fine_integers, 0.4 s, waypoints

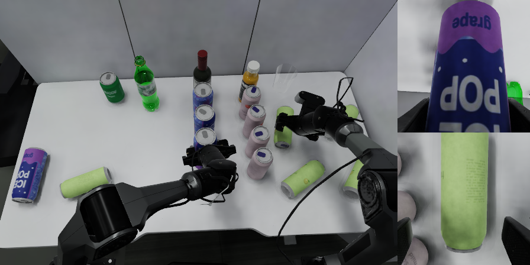R 409 -285 92, 38 11 -92, -24 -95 -22, 80. L 333 -10 129, 67 16 -73, -22 98 1, 67. Camera -3 11 870, 46 -1 -89, -2 -100 0
40934,-28472,9249,-28893,4109,-5532,7959,33293,-1029,12862,-2542,23767,1169,6677

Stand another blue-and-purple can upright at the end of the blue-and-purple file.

40928,-28452,9192,-28890,4105,-5530,8018,34431,-1230,13744,-2485,23329,1001,4990
